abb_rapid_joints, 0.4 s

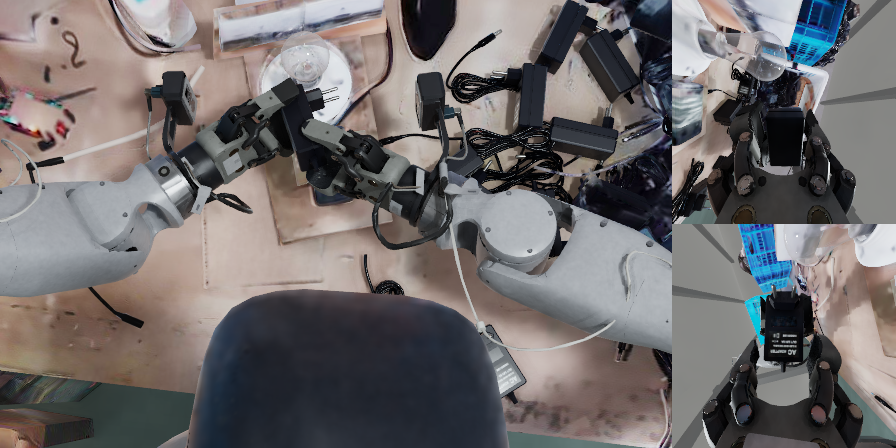R joints -16 -46 -14 -102 73 -13 2, 414 52 197, 40 90 -19, -22 -10 -97, 69. L joints 7 -43 37 -98 -86 -45 4, 461 81 182, 68 -73 -8, 24 11 96, 53. Camera 142 0 1280, 17 2 -99, 10 -100 0
T_ROB_R: MoveAbsJ [-16.3,-46.1,-13.7,-102.4,72.9,-12.8,1.6], vmax, fine, tool0;
T_ROB_R: g_MoveTo 69.4;
T_ROB_L: MoveAbsJ [7.2,-43.3,37.4,-98.3,-85.9,-45.2,3.8], vmax, fine, tool0;
T_ROB_L: g_MoveTo 52.7;

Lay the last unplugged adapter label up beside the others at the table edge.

T_ROB_R: MoveAbsJ [-17.8,-46.8,-11.7,-101.8,72.1,-11.7,1.7], vmax, fine, tool0;
T_ROB_R: g_MoveTo 28.4;
T_ROB_L: g_MoveTo 11.4;
